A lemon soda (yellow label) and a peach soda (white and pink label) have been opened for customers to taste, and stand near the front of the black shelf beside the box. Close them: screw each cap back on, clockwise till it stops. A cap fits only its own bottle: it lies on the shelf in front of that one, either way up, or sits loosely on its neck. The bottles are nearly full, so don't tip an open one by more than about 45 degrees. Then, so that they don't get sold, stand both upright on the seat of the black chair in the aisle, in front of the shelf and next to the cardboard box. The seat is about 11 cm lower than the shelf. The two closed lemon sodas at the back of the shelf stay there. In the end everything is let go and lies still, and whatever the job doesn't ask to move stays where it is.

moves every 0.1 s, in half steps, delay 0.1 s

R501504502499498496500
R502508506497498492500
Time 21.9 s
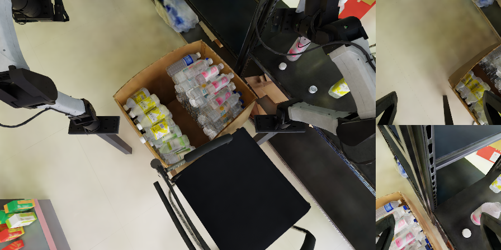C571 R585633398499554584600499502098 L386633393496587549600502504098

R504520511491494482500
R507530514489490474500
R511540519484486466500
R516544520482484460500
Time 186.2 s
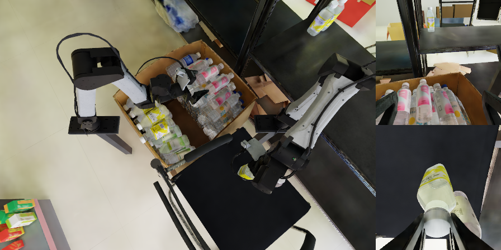C571 R565695277499600498583502556030 L515684365589514544545500410097

R517530511508502493490
R517530511508502493490
R515524512508502493490
R509514507505502496490
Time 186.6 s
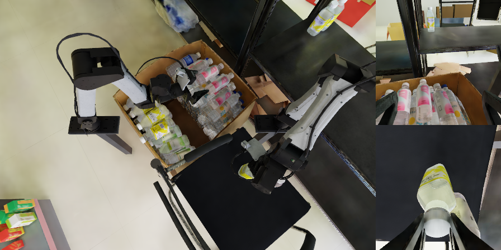C571 R566697278500600500583500555030 L515684365589514544545500410097

R508510504
R508510504
R506510504
R506510506
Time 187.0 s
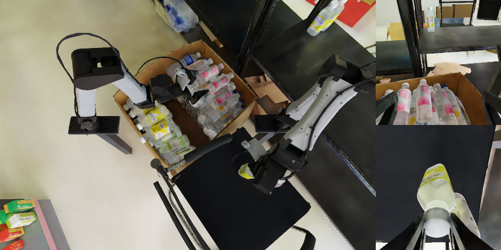C571 R566697278500600500584500555030 L515684365589514544545500410097

R506510506
R506510506
R506510506
R506510506
R506510506
R506510506
R506506506502500495525
R506500506502500495525
R506500504503500497517
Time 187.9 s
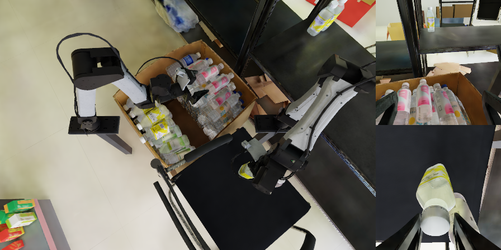C571 R566697278500600500584500555045 L515684365589514544545500410097

R505500502
R505500502
R505500502
R503486503
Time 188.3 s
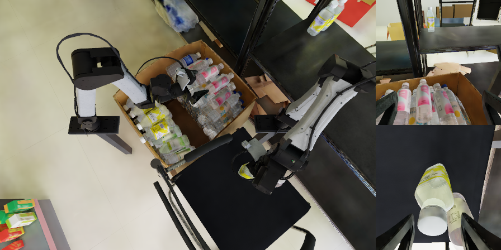C571 R566697278500600500584500555054 L515684365589514544545500410097

R503472503
R498436494
R493404487494500502500
R490386484491500503500
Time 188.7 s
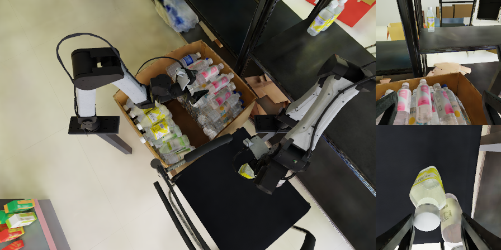C571 R568692281504600506584494554054 L515684365589514544545500410097

R490380482487500507500
R490404484487500507500
R493426486489500506500
R495456491492500503500
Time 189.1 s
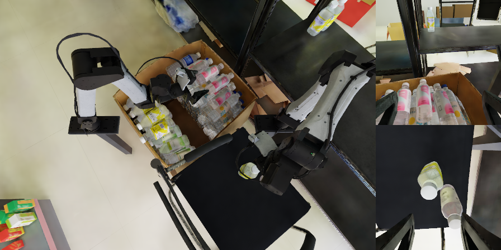C571 R567675279502600504584496555054 L515684365589514544545500410097

R495474493492500503500
R498484494494500502500
R499486496
R499486496
R499486496
R499488496
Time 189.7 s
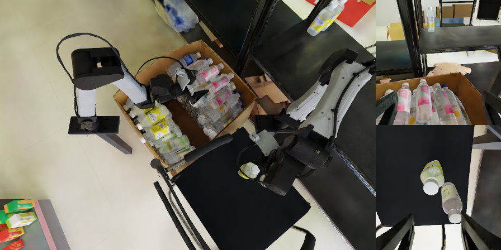C571 R566673279502600503584497555054 L515684365589514544545500410097

R499490496
R499494498
hold
hold
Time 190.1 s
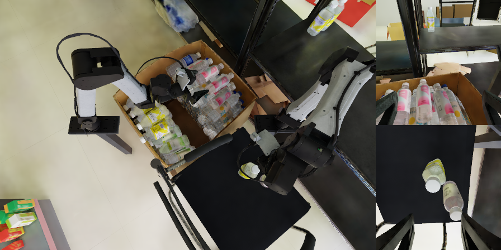C571 R566672278501600501584498555054 L515684365589514544545500410097

hold
hold
hold
hold
